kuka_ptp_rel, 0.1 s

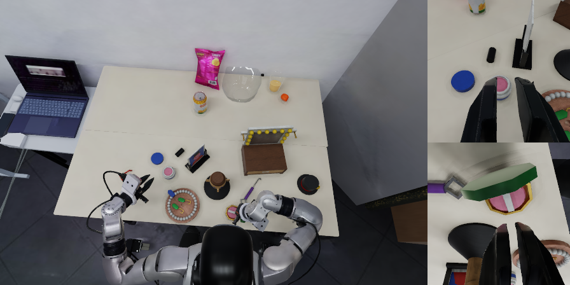R joints -70 -54 60 -33 -45 -69 57, 172 -57 74, 11 24 -96, -87 49 3, 8. L joints 17 58 48 -20 -45 44 -53, 257 283 173, 77 -48 -42, -52 -85 0, 16. Camera 56 42 1001, 40 2 -92, 7 -100 1

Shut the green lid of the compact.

R: PTP_REL {A1 0.09, A2 -1.73, A3 -0.43, A4 1.08, A5 2.65, A6 1.18, A7 -0.59}
R: GRIP(0.0)
L: GRIP(17.5)
